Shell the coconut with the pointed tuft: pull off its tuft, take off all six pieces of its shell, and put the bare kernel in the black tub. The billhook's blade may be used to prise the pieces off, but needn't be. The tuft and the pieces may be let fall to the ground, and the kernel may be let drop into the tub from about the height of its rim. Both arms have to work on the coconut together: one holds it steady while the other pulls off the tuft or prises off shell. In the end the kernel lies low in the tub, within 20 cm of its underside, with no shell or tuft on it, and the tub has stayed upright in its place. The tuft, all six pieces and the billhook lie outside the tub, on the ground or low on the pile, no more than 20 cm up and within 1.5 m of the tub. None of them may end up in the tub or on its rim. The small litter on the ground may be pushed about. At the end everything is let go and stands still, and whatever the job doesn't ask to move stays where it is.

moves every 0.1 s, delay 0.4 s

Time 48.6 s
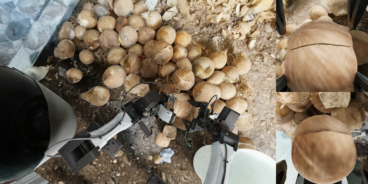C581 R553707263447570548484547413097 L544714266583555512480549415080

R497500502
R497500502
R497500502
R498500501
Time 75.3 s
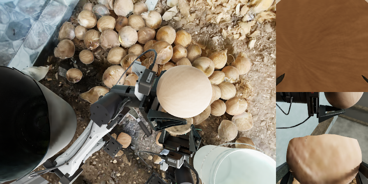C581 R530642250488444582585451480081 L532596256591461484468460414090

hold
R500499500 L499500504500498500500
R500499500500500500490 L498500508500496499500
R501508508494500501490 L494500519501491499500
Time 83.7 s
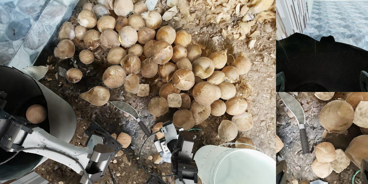C581 R529719232479588543591501541097 L357649265415539534537499593098

hold
hold
hold
hold
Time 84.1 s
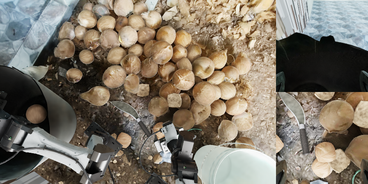C581 R529719232479588543591501541097 L357649265415539534537499593098

hold
hold
hold
hold
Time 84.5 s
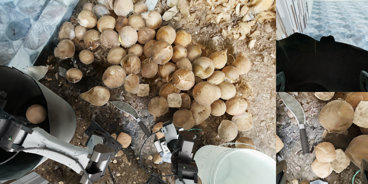C581 R529719232479588543591501541097 L357649265415539534537499593098

done
